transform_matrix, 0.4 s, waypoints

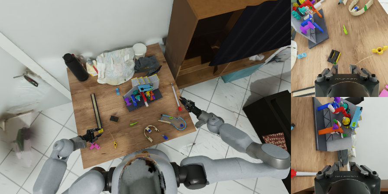R 460 -294 174, 77 57 -28, 34 0 94, 26. L 280 289 123, 41 -50 -76, -90 -7 -44, 32. Camera 78 -21 1264, 36 -2 -93, -8 -100 -1
right matrix: -0.536 0.341 0.772 0.460 0.821 -0.001 0.571 -0.294 0.196 0.940 -0.279 0.174; gripper: 0.026
left matrix: -0.163 -0.897 0.411 0.280 -0.864 -0.072 -0.498 0.289 0.476 -0.437 -0.763 0.123; gripper: 0.032

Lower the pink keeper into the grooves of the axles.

right matrix: -0.536 0.342 0.772 0.460 0.822 0.000 0.570 -0.294 0.195 0.940 -0.281 0.174
left matrix: 0.123 -0.844 0.523 0.224 -0.691 -0.451 -0.565 0.354 0.712 -0.292 -0.638 0.084
